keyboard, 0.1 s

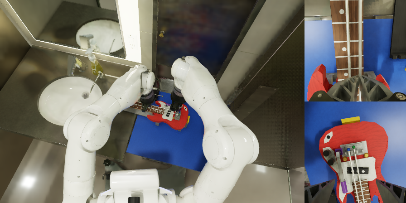R 138 871 415, 0 100 0, -42 0 -91, 46. L 3 966 460, 13 99 7, 26 -10 96, 2. Camera 1083, 1 90 44, 100 -1 0

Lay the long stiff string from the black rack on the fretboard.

L> x2
